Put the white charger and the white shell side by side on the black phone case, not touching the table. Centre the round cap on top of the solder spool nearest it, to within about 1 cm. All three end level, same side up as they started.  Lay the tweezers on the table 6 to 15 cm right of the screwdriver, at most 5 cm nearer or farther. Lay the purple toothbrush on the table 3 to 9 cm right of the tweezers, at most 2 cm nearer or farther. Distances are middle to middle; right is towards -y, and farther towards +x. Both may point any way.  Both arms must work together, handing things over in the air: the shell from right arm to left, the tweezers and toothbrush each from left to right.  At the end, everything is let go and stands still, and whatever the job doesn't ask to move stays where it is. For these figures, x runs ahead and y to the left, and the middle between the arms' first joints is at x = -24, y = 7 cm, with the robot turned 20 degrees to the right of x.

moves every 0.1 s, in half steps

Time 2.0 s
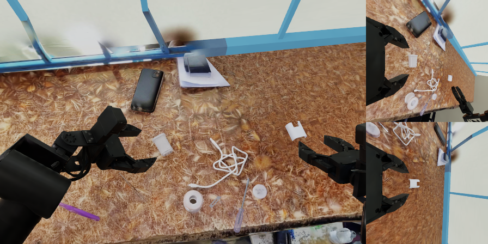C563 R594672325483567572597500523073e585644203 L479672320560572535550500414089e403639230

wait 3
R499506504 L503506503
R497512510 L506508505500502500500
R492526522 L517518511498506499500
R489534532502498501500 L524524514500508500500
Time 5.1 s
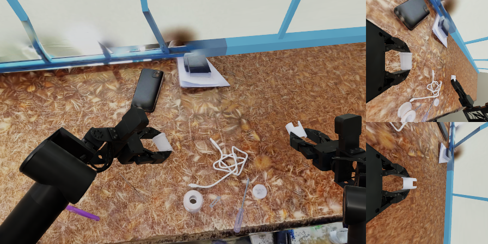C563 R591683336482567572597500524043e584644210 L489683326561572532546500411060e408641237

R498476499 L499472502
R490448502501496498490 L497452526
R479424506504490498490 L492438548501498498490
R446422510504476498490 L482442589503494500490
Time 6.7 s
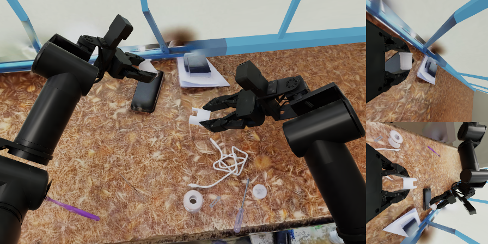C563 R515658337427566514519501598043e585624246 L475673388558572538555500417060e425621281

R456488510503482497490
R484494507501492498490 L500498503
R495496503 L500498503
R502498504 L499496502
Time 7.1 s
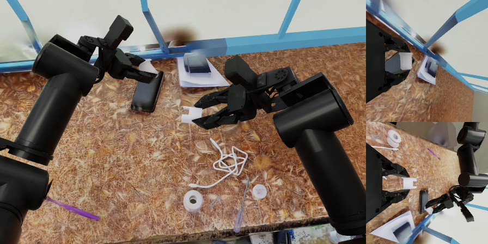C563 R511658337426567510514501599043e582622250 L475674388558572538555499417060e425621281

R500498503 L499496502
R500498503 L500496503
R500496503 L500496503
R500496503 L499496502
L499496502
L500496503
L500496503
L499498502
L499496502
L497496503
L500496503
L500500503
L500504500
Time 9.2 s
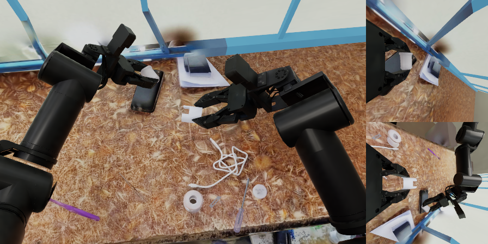C563 R511657338426567510514501599043e582622250 L476680388558572538555500417060e427622280

hold
hold
hold
hold
L499498502500498500523
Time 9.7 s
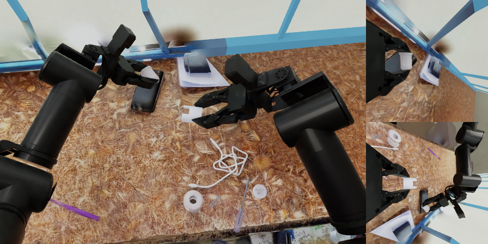C563 R511657338426567510514501599043e582622250 L476681388558572538555500417060e427622280

L499498502500498500523
L500498500500500500520
L501498498500500500509
L494488495
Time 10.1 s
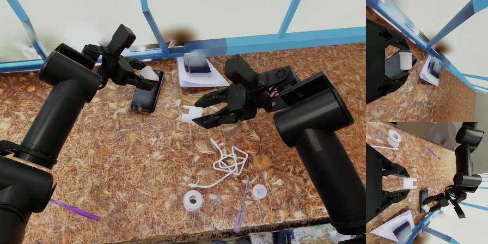C563 R511657338426567510514501599043e582622250 L476680388557572538556500417081e426622279

L485480490
L473460473502504501500
L467446458500508503500
L485442436501520506500
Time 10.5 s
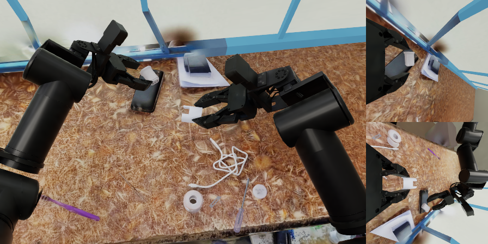C563 R511657338426567510514501599043e582622250 L472672381558573535552500414081e419623276

L506444420498530509500
L535456405497542513486
L555464397499550514486
L565466393497552516489
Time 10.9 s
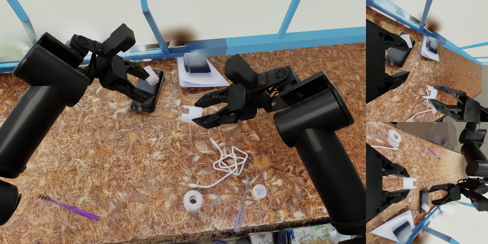C563 R511657338426567510514501599043e582622250 L480663361560579515523501403070e411621274

L566462396499552517500
L560462410499548514500
L553466419500544513500
L536476446501530508500
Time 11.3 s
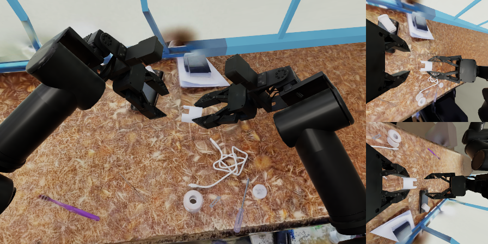C563 R511657338426567510514501599043e582622250 L491657343554584495492500400068e411617277

L522484466502518504500
L510492485500508503500
L505496494
L500498500
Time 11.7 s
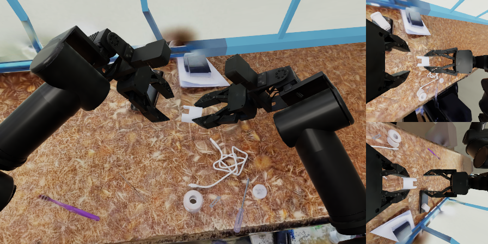C563 R511657338426567510514501599043e582622250 L493656340552585493486500401068e411616278

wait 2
L504502498
L510504498
L527506496
L537508496
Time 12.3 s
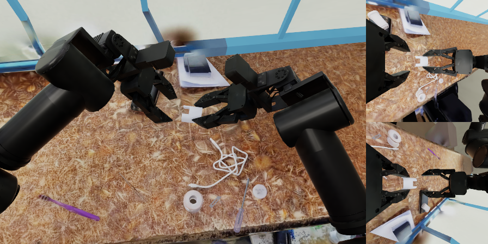C563 R511657338426567510514501599043e582622250 L496657340552585492486500401068e413616279

L543510494
L543510494
L536508493
L527504496
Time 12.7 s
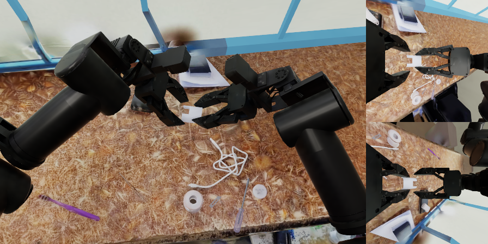C563 R511657338426567510514501599043e582622250 L504658339552585492486500401068e418618280

L514502499
L508502499
L503502500500500500460
L502500501500500500460
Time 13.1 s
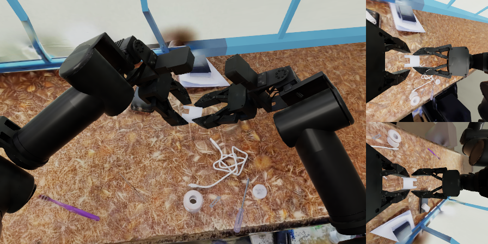C563 R511657338426567510514501599043e582622250 L505659338552585492486500401052e419618280

L502500501500500500460
L500500500500500500460
L500500500500500500460
L500500500500500500460
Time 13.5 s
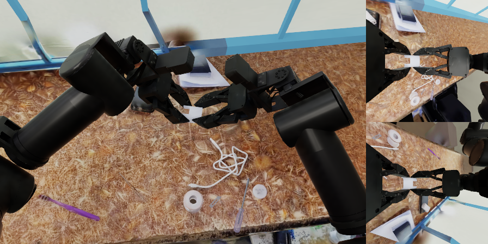C563 R511657338426567510514501599043e582622250 L505659339552585492486500401043e419618280

R500500500500500500530
R500500500500500500530
R500500500500500500527
R500500500500500500512
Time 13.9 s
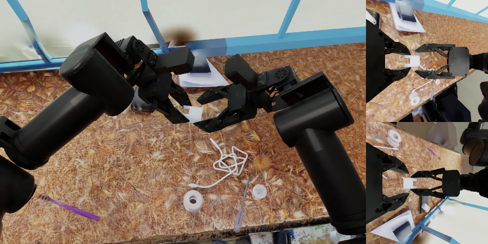C563 R511657338426567510514501599070e582622249 L505659339552585492486500401043e419618280

R513500497 L489500504500496500490
R525500494 L475502508
R553506476500502497500 L447508524500482500490
R568514457499502494500 L426516538500468500490
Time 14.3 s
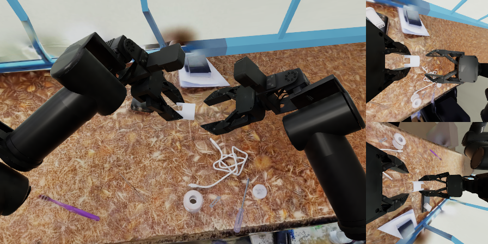C563 R518657335428568511514499599071e587622246 L498660343553585498495501400043e416619278

R582526430498504490500 L409524552500454500490
R583532413496506486500 L403530560498444499490
R583536400494506485493 L400534563498440499490
R579536396495504483493 L401534562498442499490
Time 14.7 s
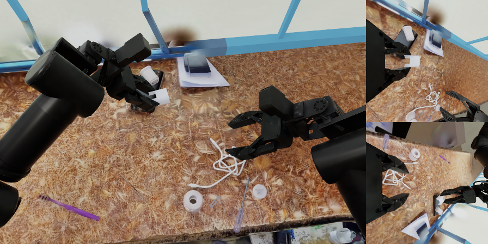C563 R534662318435575512517500598069e600625230 L478665356549585519534501406043e412622273

R581538393495506483494 L419534550498452499490
R580540395495506483500 L437534539498460499490
R572536404496506486500 L465526521498476499490
R562532414496504486500 L485518509498490499490
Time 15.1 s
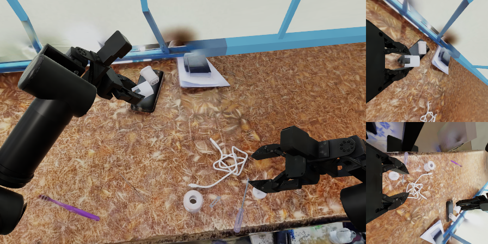C563 R549669300444582513521499598065e611622213 L467670363544585529555501416043e413626271

R543524437495504491500 L495510503
R528516459497502495500 L497504500
R514508480
R505504491
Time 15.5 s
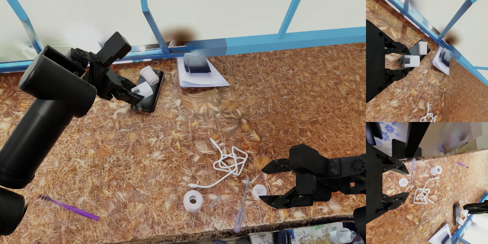C563 R554671293447584512522500597065e615620205 L467671363544585530556500417043e413626270

R498502496
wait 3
R501506498 L500504503
R503512497 L499510504
R504526495 L499522504
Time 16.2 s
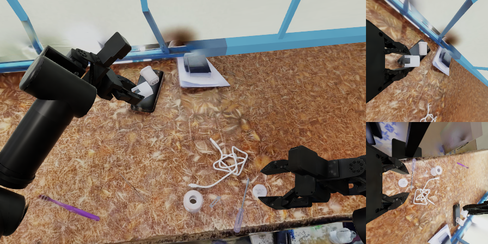C563 R554673293447584512522499598065e615620204 L467672364544585530556501417043e414626270

R505540497 L496532505
R505548497 L499538502
R501548496 L497540500
R501538496 L500532497
